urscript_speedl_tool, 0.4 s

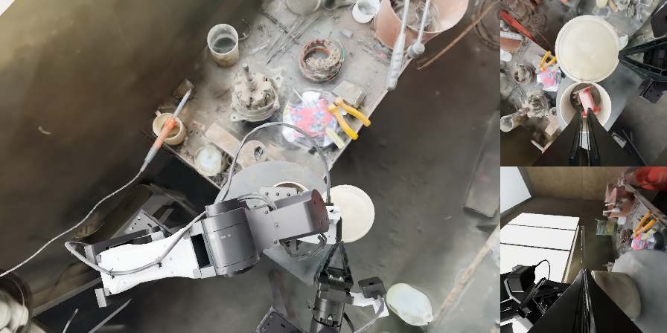R 174 667 -89, 17 -10 98, 10 99 8, 3. L 84 626 -19, 46 88 10, -1 12 -99, 10. Camera 982, 0 99 10, 100 0 0

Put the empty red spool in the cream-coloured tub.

speedl(in_tool([-0.084, -0.003, -0.005, 0.03, -0.29, 0.01]), a=5) # right
rq_move(255) # right
speedl(in_tool([-0.002, 0.004, -0.002, 0.03, -0.01, -0.43]), a=5) # left
rq_move(255) # left
